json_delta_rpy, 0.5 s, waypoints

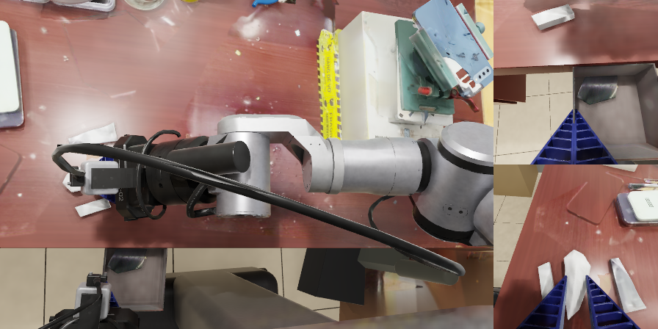R 230 248 32, 1 71 -71, 100 5 7, 27. L 61 236 -24, 63 -6 -77, -9 -100 0, 2. Camera 154 199 710, 14 -29 -95, -4 -96 28

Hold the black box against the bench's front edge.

{"right": {"position": {"x": -2.7, "y": 1.5, "z": -11.0}, "rotation": {"roll": 0.0, "pitch": -0.1, "yaw": -0.4}, "grip": 0.17}, "left": {"position": {"x": -1.2, "y": 33.3, "z": -1.7}, "rotation": {"roll": 0.2, "pitch": 0.8, "yaw": 0.1}, "grip": 0.00}}
